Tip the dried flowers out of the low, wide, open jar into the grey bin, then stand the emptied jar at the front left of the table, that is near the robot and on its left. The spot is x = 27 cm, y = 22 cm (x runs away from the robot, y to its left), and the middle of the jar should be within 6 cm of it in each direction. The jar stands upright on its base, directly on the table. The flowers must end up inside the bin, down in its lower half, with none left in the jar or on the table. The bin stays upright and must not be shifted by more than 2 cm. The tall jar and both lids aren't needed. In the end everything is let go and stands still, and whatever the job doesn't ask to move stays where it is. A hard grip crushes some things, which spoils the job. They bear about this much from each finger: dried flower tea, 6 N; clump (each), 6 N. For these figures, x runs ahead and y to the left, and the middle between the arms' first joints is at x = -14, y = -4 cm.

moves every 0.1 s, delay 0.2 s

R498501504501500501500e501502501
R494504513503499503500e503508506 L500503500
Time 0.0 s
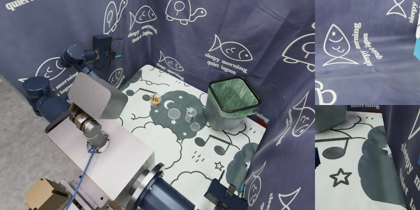C554 R586718300557537573580497439092e499693188 L446651458558534574481594472092e447670381

R487506527506497506500e506516512 L500503500
R479507541509496510500e510524519 L499502500
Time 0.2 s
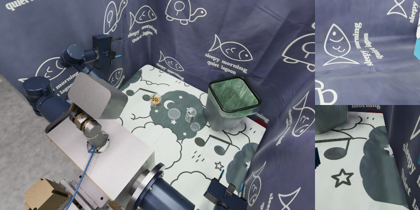C554 R585718303556536575580500440092e500695189 L446651458558533574481594472092e447670381

R470505554510494512500e513529526 L499502499
R461502565511491513500e517533533 L500502499
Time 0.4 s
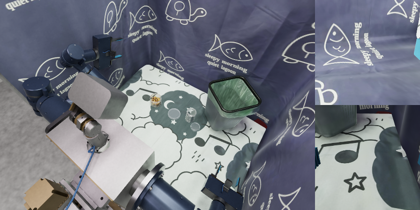C554 R580720312550535579582509443092e502699193 L446651458558533574481594472092e447670381

R452497574512489514500e522534540
R443491579511487513500e526534547
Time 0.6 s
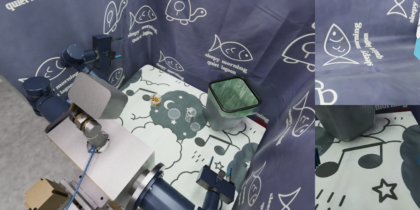C554 R572720326541533585584522451092e506706200 L446651458558533574481594472092e447670381

R434487580510484512500e529531553
R425483578508481510500e532527559
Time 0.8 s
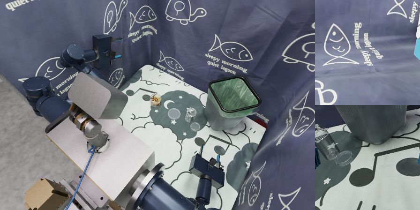C554 R559719344529529591585535462092e512714210 L446651458558533574481594472092e447670381

R419481573505480507500e535521564
R417484564502480504500e537513567
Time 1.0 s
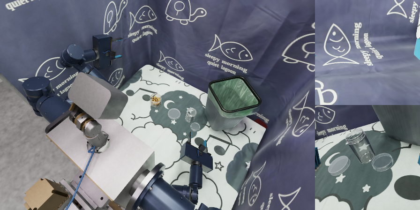C554 R546716357518525595586542473092e517718219 L446651458558533574481594472092e447670381

R417488555500480500500e538505569
R424496544497482497500e536497568
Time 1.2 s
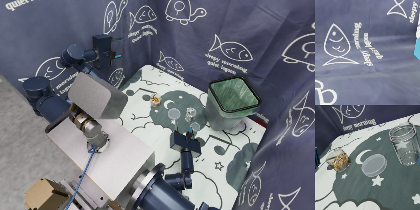C554 R523712376497523597587548491092e527723236 L446651458558533574481594472092e447670381

R433504536495484493500e535489567
R448512530495487489500e532482563
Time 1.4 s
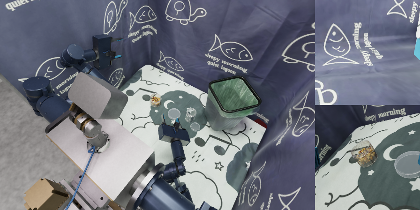C554 R506712386484525595589546503092e535722251 L446651458558533574481594472092e447670381

R464518526494490486500e530476559
R480522523494494484500e526472554
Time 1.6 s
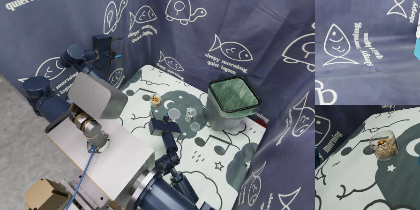C554 R496714391477530593591541509092e541720261 L446651458558533574481594472092e447670381

R494521523495497484500e523469548
R508520523496500484500e519469542
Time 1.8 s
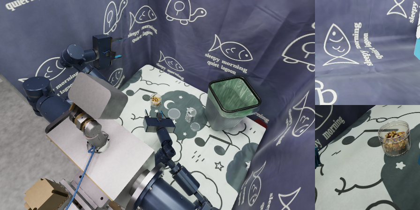C554 R488720397475539589595529514092e548713276 L446651458558533574481594472092e447670381

R518516521497502485500e515470535
R522511519498503487500e512473528
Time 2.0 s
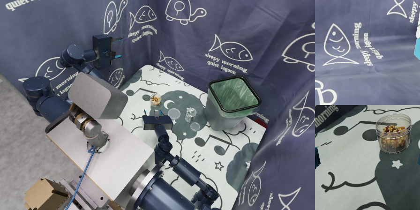C554 R489725402480545587598517513092e553707285 L446651458558533574481594472092e447670381

R522506517499503489500e509477522
R517502513500503492500e505483515
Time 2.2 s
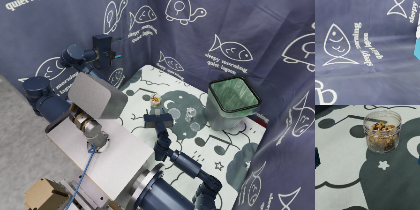C554 R493728405485547587599510512092e555702290 L446651458558533574481594472092e447670381

R511500508500502496500e502490508
R504500503e501497503
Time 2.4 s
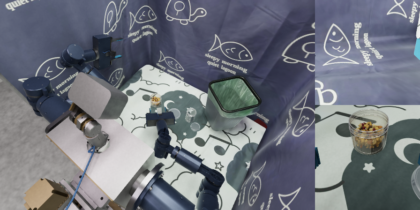C554 R497729408491549587600502509092e557698294 L446651458558533574481594472092e447670381

hold
hold
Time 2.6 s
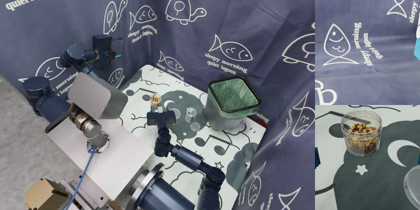C554 R499729409493549587600499509092e557696296 L446651458558533574481594472092e447670381

hold
hold
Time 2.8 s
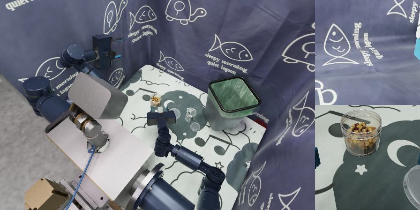C554 R499729409493549587600499508092e557696296 L446651458558533574481594472092e447670381

R500500502e498500501
R498502507e495500502
R496505513501500500500e491500504
R494507518502500501500e487500506
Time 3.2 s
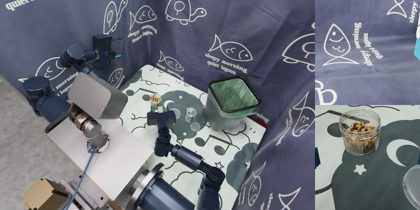C554 R499730410493549587600499508092e556696297 L446651458558533574481594472092e447670381

R494509522e484499507
R492511524502499500500e480498508
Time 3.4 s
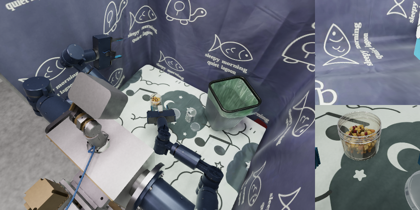C554 R499731414493548588600500508092e554696298 L446651458558533574481594472092e447670381

R492511525e478498508
R492512526501499500500e475497509
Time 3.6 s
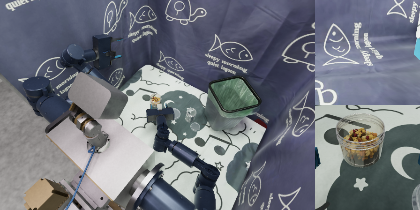C554 R497733420493547588600500508092e550695300 L446651458558533574481594472092e447670381

R492512525e474496508
R493512522501498500500e475496507
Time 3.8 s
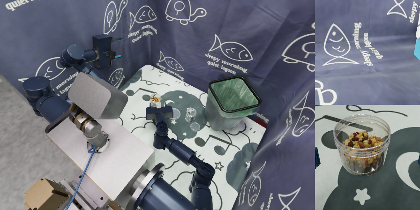C554 R496736426493546588600500509092e544695302 L446651458558533574481594472092e447670381

R493512519e476496506
R495511517500498500500e475495506
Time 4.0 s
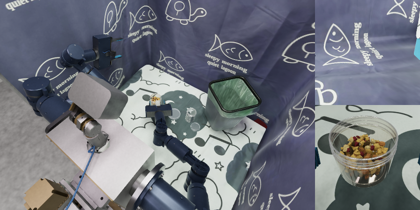C554 R495738429492546589600500509092e540694303 L446651458558533574481594472092e447670381

R495509514e477495505
R497509510499498500500e479495504
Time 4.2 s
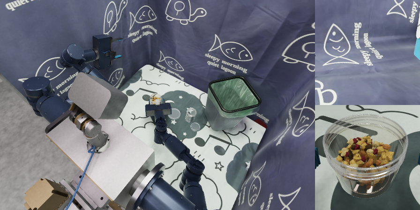C554 R494742434490546589599499511092e534693305 L446651458558533574481594472092e447670381

R497507507e482495502
R498505505e485496502
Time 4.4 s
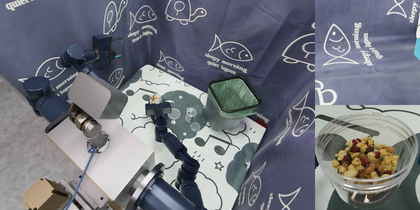C554 R494743436490546588599499512092e530692305 L446651458558533574481594472092e447670381

R499504503499499500500e489497501
R499503501e494498501
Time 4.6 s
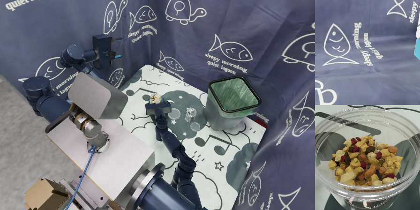C554 R494745438489546588599500513092e526691306 L446651458558533574481594472092e447670381

Re498499500
hold
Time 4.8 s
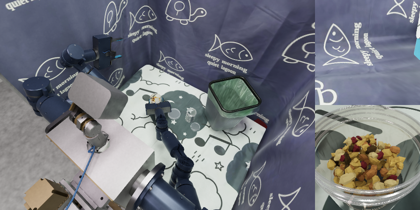C554 R494746438489547588599499514092e524690306 L446651458558533574481594472092e447670381

hold
hold
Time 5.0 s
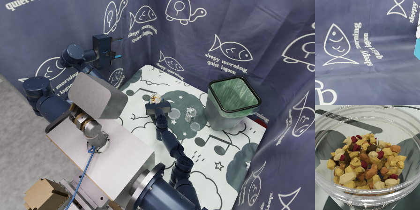C554 R493746438488547587599499513092e524690306 L446651458558533574481594472092e447670381

hold
R500500500500500500495
R500500500500500500495
R500500500500500500490
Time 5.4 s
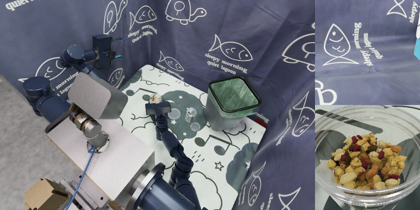C554 R493746438488547587599499513089e524690306 L446651458558533574481594472092e447670381

R500500500500500500490
R500500500500500500490
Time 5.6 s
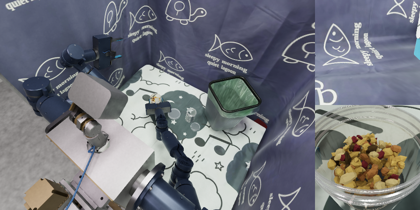C554 R493746438488547587599499513082e524690306 L446651458558533574481594472092e447670381

R500500500500500500490
R500500500500500500490
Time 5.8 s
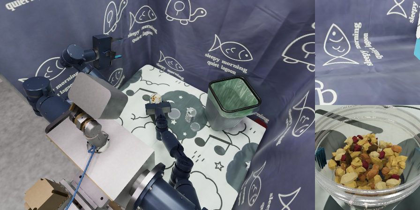C554 R493746438488547587599499513080e524690306 L446651458558533574481594472092e447670381

R500500500500500500495
R500500500500500500495
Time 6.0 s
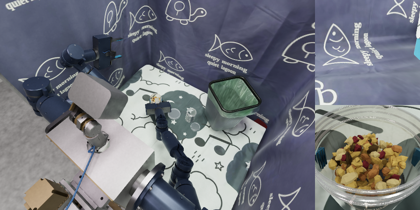C554 R493746438488547587599499513079e524690306 L446651458558533574481594472092e447670381

R500500500500500500495
R500500500500500500505
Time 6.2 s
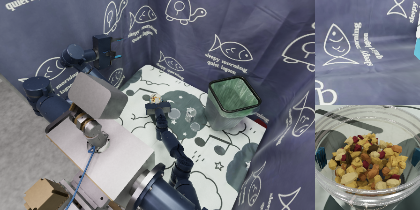C554 R493746438488547587599499513079e524690306 L446651458558533574481594472092e447670381

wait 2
R501490500501501501500
R501479500501503502500
R507469499502506503500
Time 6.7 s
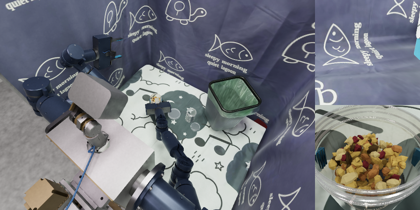C554 R492745438488547588599500514079e526690306 L446651458558533574481594472092e447670381

R509462498502507503500
R517457497503507503500
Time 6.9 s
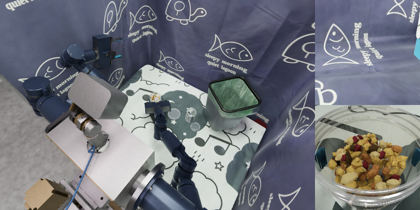C554 R493738438491545589600502509079e530690306 L446651458558533574481594472092e447670381

R523455495503508504500e530493502
R527455494503509505500e529493502
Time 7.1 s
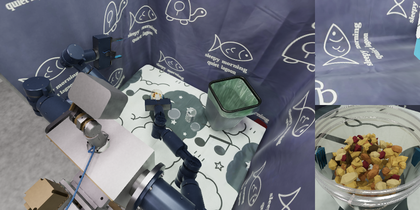C554 R496729437494543590600504504079e536690307 L446651458558533574481594472092e447670381

R530457494503509504500
R533459492503508504500
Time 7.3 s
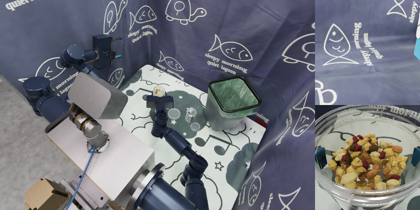C554 R500721436498541591600507499079e540689307 L446651458558533574481594472092e447670381

R535461491504508504500
R538464491504509504500
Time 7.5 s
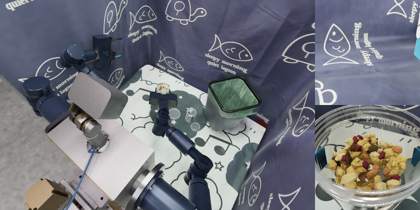C554 R508709434503539592599511492079e547688306 L446651458558533574481594472092e447670381

R539466491503509504500
R541467490503508504500
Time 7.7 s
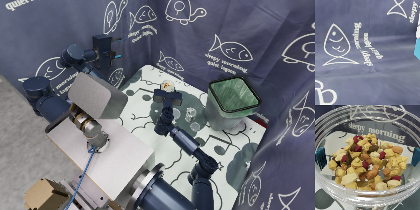C554 R516702432508536593598515486079e551688305 L446651458558533574481594472092e447670381

R541468489503508504500e511506492
R542470489503509504500e507508492
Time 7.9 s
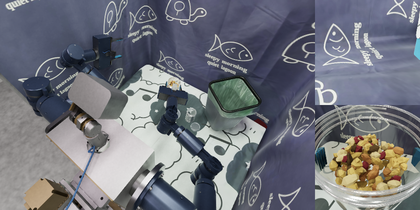C554 R525694430513534593596518480079e555688304 L446651458558533574481594472092e447670381

R542472489503509505500
R542473489503508504500
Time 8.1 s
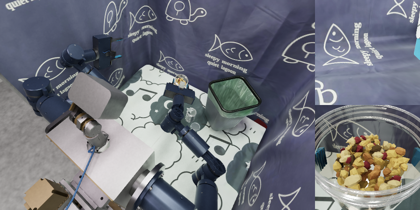C554 R534687427518532593594522474079e557688303 L446651458558533574481594472092e447670381

R543472489504508504500
R544472489504508504500e507502495
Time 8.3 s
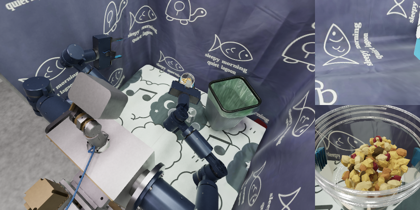C554 R543681425523531592592525469079e560688301 L446651458558533574481594472092e447670381

R544472488503508504500e504502497
R543472488503509505500
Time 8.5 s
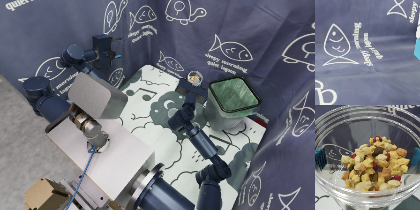C554 R554674422528528592589529464079e562688300 L446651458558533574481594472092e447670381

R542473489503509505500
R539475490503507504500
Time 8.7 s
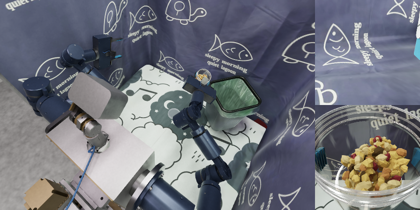C554 R562669420533528590585533459079e564688300 L446651458558533574481594472092e447670381

R536477491503506503500
R528481493502506502500e498499503
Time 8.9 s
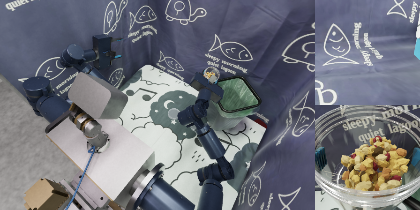C554 R571663417537527589581537455079e566686300 L446651458558533574481594472092e447670381

R521485494502504502500e492502504
R509493497
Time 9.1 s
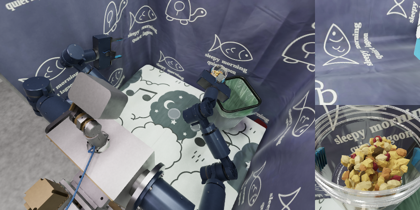C554 R578658415541526587579539452079e567685300 L446651458558533574481594472092e447670381

hold
hold
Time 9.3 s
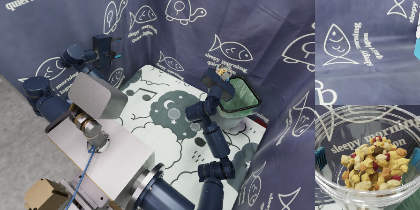C554 R581656414542525587577541451079e566685301 L446651458558533574481594472092e447670381

hold
R501500500500501502500e499499501
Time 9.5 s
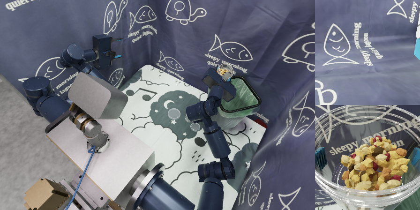C554 R581656414542525587577541451079e566685301 L446651458558533574481594472092e447670381

R503499499502501508500e498500501
R505497499505500515500e497503501
R509497498507501523500e495504501
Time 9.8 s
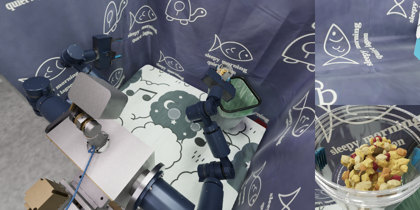C554 R581657414541526587575545451079e566686301 L446651458558533574481594472092e447670381

R510497498509501529500e493504502
R512497498510501534500e492505502
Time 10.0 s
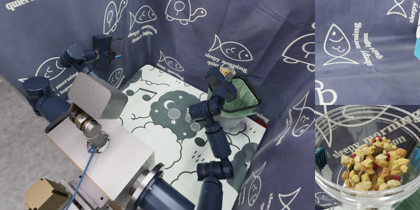C554 R583656414537528588566559453079e565686301 L446651458558533574481594472092e447670381

R512498497511501538500e490506503
R511499496512501540500e488507503
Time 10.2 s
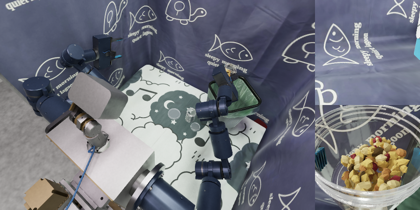C554 R586655413531529591548578459079e563688301 L446651458558533574481594472092e447670381

R512500496512501543500e487507503
R511501496512500544500e486507503
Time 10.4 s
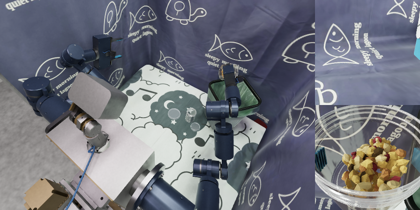C554 R589655412523528593521592467079e561689302 L446651458558533574481594472092e447670381

R512502495512500543500e485508502
R511504494512500542500e484508502
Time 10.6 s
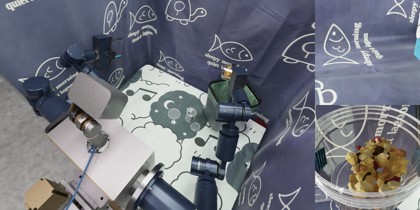C554 R591655411516526595497597474079e559691302 L446651458558533574481594472092e447670381

R511505494511500539500e484508502
R509505495510500535500e485506502
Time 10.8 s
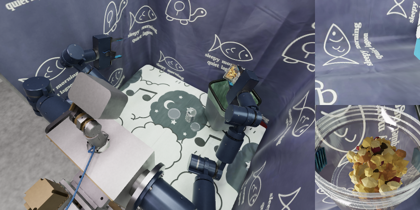C554 R594655410507519598458590486079e555693303 L446651458558533574481594472092e447670381

R509506494509500531500e487505501
R507506495507500525500e489504501
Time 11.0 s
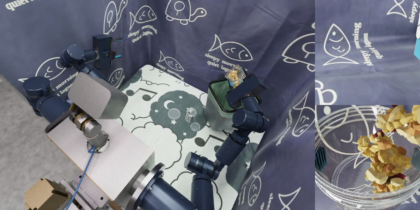C554 R596656409503512599435576493079e552694303 L446651458558533574481594472092e447670381

R505505497505500519500e492502501
R503503498503499511500e495501501
